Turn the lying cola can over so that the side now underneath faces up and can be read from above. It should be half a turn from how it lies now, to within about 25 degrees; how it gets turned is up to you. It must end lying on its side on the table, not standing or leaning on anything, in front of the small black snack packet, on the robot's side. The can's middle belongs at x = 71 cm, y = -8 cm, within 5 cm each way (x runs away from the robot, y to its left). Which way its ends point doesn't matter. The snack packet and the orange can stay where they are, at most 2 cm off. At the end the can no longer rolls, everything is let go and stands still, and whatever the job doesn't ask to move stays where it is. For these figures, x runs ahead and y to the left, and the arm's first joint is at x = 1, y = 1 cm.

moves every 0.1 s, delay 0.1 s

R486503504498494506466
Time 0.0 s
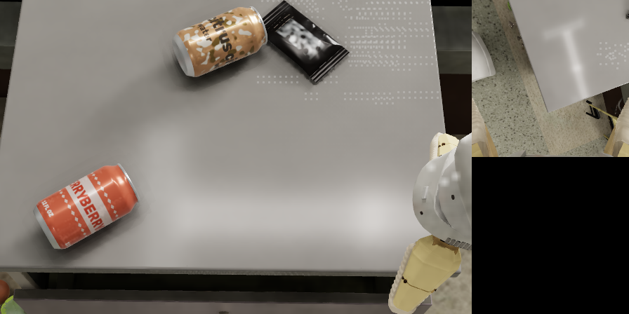C565 R544692319483596522469516406167e547649214

R472506509496489512467
R468509514496489511481
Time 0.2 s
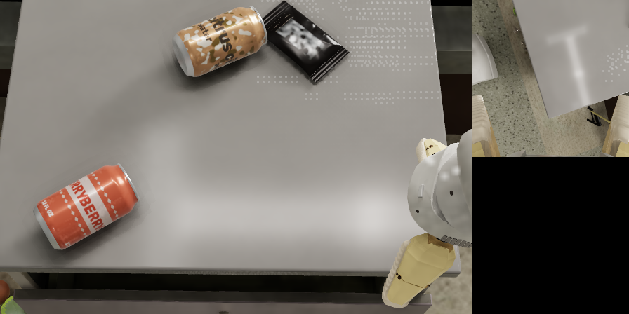C565 R538693321472594518475511404136e548650217

R467510515497490510500
R468508513497491509500
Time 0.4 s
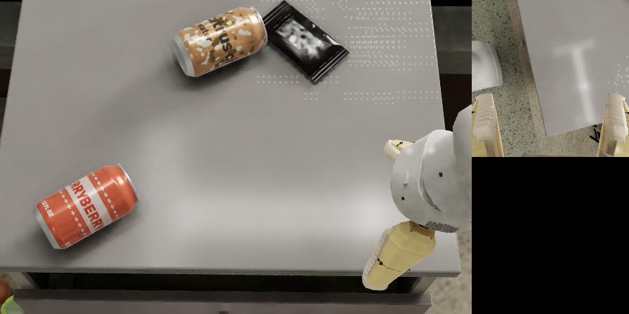C565 R531695323464592514482507402134e549651222

R470507514497491509500
R468507515497490509500
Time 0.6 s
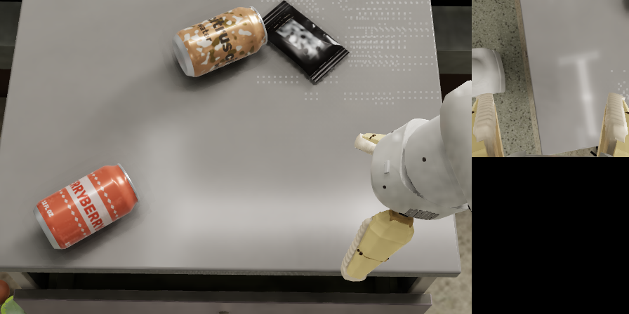C565 R525696326458590509488505401134e549652227

R469508515497491508500
R468507514497491509500
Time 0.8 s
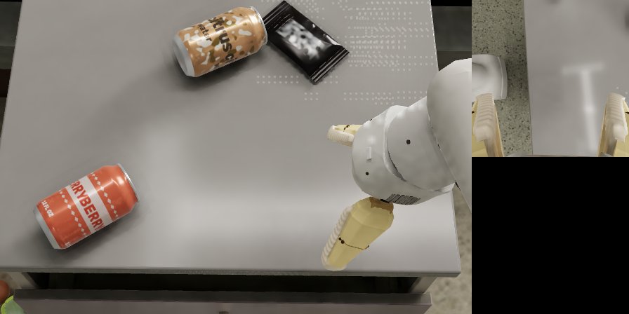C565 R518697329452587505494502400134e550654233

R467507515497490510500
R470508515497491509500e494506531
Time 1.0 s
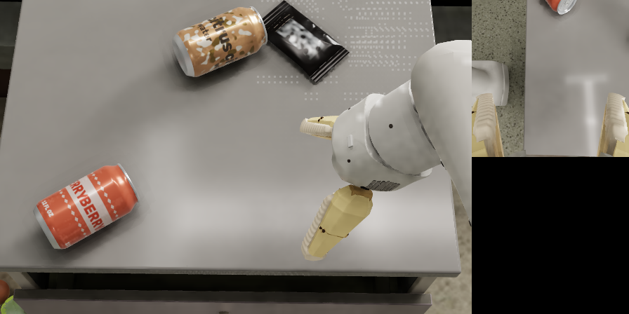C565 R512698332445584500501500400134e550656239

R469508514497491509500e492506531
R467508514497490508500
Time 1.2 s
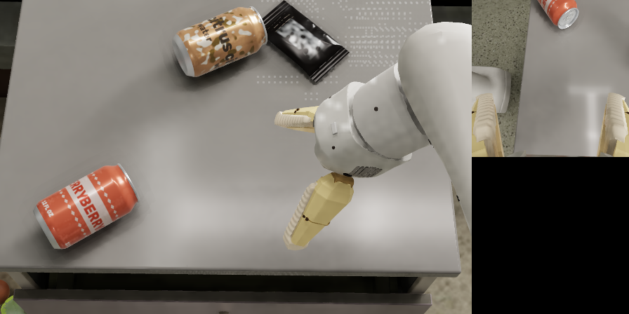C565 R505699335440580494508499400134e549657245

R469508514497491508500
R468509513497491509500
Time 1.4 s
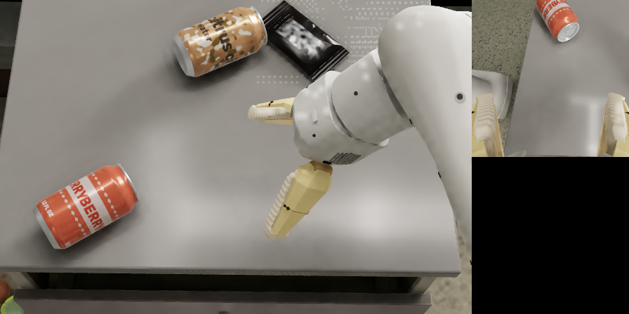C565 R499701337436576489514497401134e548659251

R467509513497490510500
R468509512496491509500
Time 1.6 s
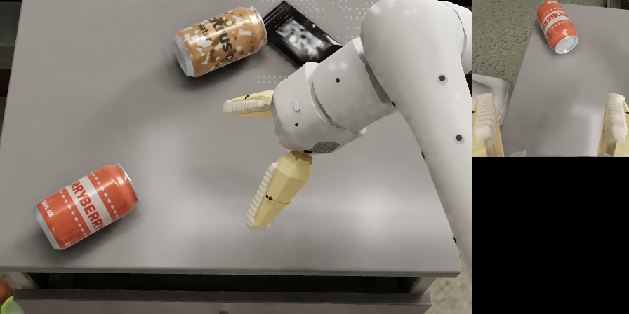C565 R492702340431571483522497402134e547662258

R468510510496491509500
R466510508497490509500
